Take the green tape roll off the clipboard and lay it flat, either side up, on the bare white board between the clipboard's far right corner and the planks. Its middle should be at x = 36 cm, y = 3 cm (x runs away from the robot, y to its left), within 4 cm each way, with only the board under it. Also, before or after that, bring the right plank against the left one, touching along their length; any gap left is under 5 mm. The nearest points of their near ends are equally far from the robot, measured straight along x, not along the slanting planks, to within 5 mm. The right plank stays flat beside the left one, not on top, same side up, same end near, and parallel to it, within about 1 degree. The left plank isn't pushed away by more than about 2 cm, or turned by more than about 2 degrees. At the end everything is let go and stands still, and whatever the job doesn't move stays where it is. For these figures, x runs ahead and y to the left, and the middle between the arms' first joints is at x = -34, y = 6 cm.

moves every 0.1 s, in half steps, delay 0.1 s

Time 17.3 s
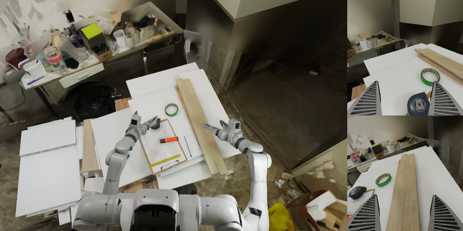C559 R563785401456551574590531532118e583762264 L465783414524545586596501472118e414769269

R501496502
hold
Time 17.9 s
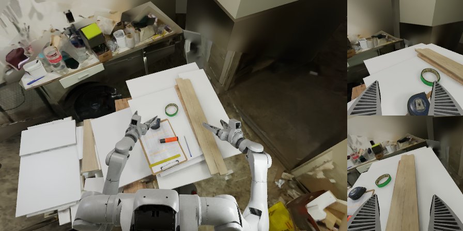C559 R563784401456551574590531532118e583762264 L465783414524545586596501472118e414769269

hold
hold
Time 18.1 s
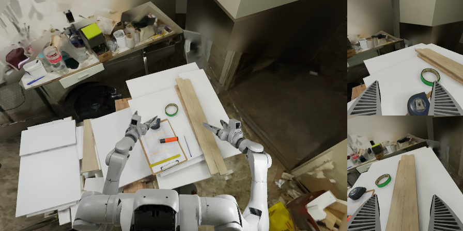C559 R563784401456551574590531532118e583762264 L465783414524545586596501472118e414769269

hold
hold
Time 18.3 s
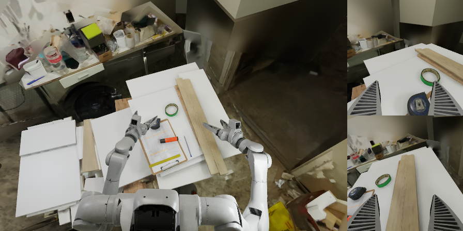C559 R563784401456551574590531532118e583762264 L465783414524545586596501472118e414769269

hold
hold
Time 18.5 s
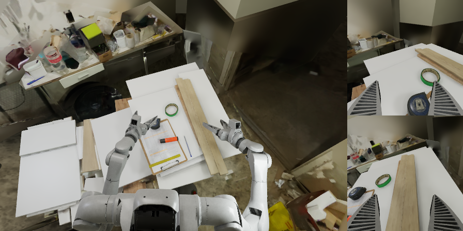C559 R563784401456551574590531532118e583762264 L465783414524545586596501472118e414769269

hold
hold
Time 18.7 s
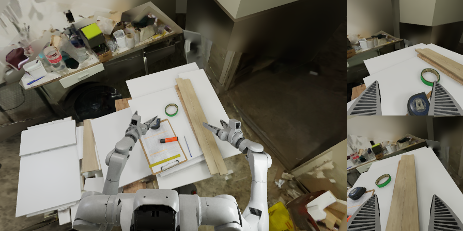C559 R563784401456551574590531532118e583762264 L465783414524545586596501472118e414769269

done
